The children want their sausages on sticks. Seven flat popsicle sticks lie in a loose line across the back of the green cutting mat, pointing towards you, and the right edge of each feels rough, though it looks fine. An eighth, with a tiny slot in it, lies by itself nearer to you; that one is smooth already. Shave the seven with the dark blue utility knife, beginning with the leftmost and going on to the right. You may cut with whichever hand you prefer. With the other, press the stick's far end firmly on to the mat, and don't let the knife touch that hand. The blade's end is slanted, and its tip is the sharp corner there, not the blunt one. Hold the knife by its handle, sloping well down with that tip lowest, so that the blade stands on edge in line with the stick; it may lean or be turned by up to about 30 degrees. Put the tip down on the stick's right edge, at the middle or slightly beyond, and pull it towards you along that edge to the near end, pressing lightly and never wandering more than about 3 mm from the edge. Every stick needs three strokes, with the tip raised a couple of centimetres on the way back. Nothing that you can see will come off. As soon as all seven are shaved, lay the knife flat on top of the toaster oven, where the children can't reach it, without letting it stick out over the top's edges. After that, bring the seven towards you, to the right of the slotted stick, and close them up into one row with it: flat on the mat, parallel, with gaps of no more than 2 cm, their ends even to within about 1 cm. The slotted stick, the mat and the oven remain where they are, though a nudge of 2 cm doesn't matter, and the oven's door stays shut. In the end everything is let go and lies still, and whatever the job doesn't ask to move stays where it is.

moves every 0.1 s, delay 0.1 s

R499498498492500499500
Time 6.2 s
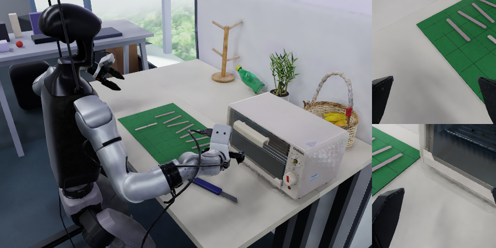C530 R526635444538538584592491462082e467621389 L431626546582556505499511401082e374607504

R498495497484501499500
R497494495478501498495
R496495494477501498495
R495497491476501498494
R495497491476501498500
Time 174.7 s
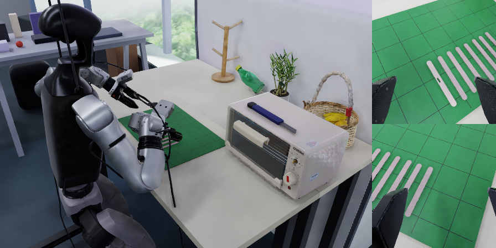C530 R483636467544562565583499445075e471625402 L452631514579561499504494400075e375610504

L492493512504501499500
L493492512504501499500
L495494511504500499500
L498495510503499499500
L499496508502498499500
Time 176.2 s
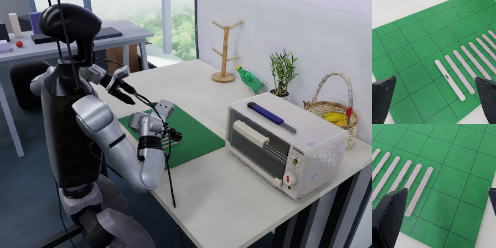C530 R483636467544562565583499445075e471625402 L449629517580559500501498400075e373607503

hold
hold
hold
hold
hold
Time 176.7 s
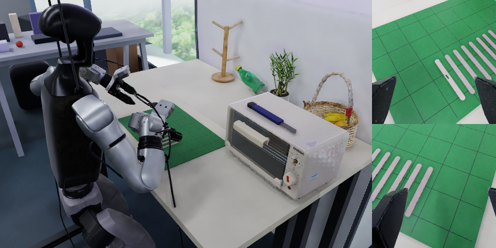C530 R483636467544562565583499445075e471625402 L449629517580560500501498400075e373607503

hold
hold
hold
hold
hold
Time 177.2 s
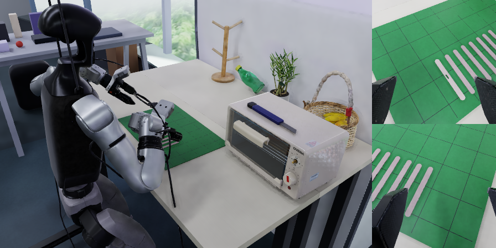C530 R483636467544562565583499445075e471625402 L449629517580560500501498400075e373607503

done
